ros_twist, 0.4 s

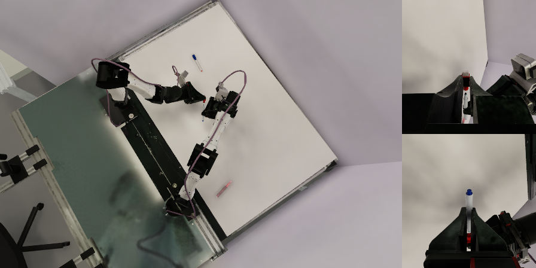R 326 1 104, -22 61 -76, -66 48 57, 8. L 362 78 99, 90 -19 -38, 33 -24 91, 13. Camera 129 -266 1318, 10 15 -98, 84 -55 0

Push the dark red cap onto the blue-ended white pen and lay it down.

right_twist: {linear: {x: 0.000, y: 0.000, z: 0.000}, angular: {x: 0.00, y: 0.00, z: 0.00}}
right_gripper: {position: 0.000}
left_twist: {linear: {x: -0.021, y: -0.030, z: 0.000}, angular: {x: 0.00, y: 0.00, z: -0.09}}
left_gripper: {position: 0.000}
